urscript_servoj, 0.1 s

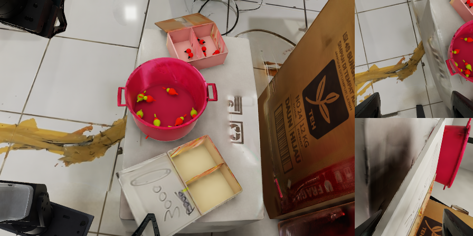R joints 117 108 46 -64 62 26, 49 -2 402, 91 16 -38, 33 29 90, 55. L joints 12 78 98 -85 7 12, 276 270 643, 44 -3 -90, -2 -100 2, 66. Camera -6 -5 1049, 42 4 -91, 29 -95 10
servoj([2.0492, 1.8786, 0.8041, -1.1196, 1.0804, 0.4506]) # right
rq_move(112) # right
servoj([0.2181, 1.3613, 1.7141, -1.4787, 0.1252, 0.2050]) # left
rq_move(85) # left

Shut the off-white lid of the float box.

servoj([1.9624, 1.5245, 0.7986, -1.1594, 0.9117, 0.4022]) # right
rq_move(137) # right
rq_move(86) # left
